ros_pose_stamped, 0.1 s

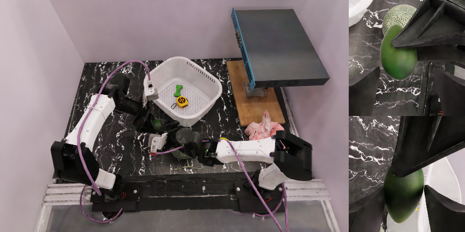R 214 99 190, 57 78 -27, 62 -20 76, 53. L 226 129 215, -7 -82 -57, -93 -16 34, 76. Camera -173 38 957, 50 1 -87, -2 -100 -2
right_pose: {position: {x: 0.2143, y: 0.0986, z: 0.1905}, orientation: {x: -0.482, y: -0.634, z: -0.605, w: 0.010}}
right_gripper: {position: 0.0531}
left_pose: {position: {x: 0.2260, y: 0.1291, z: 0.2147}, orientation: {x: 0.726, y: -0.509, z: 0.233, w: 0.400}}
left_gripper: {position: 0.0763}

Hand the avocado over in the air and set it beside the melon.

right_pose: {position: {x: 0.2116, y: 0.1081, z: 0.1886}, orientation: {x: -0.477, y: -0.633, z: -0.609, w: 0.019}}
right_gripper: {position: 0.0127}
left_pose: {position: {x: 0.2345, y: 0.1120, z: 0.2004}, orientation: {x: 0.735, y: -0.501, z: 0.248, w: 0.384}}
left_gripper: {position: 0.0764}
